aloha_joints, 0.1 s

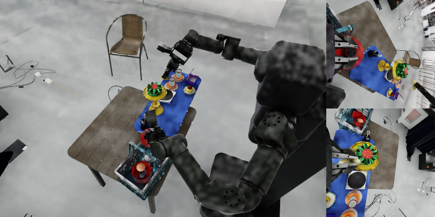R joints -74 -30 54 -73 -133 63 -68, 592 -116 422, 47 20 -86, 18 -98 -12, 11. L joints -51 70 -52 -110 64 47 -21, 517 247 348, 48 -54 -69, -75 -66 0, 26. Camera 228 750 1192, 26 -60 -75, -92 -39 0
[-0.893, 1.230, -0.903, -1.922, 1.116, 0.817, -0.361, 0.24, -1.286, -0.530, 0.935, -1.268, -2.313, 1.107, -1.195, 0.11]

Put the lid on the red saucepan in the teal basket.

[-0.858, 1.278, -0.886, -1.857, 1.037, 0.743, -0.494, 0.00, -1.358, -0.417, 0.968, -1.092, -2.208, 1.146, -1.087, 0.00]
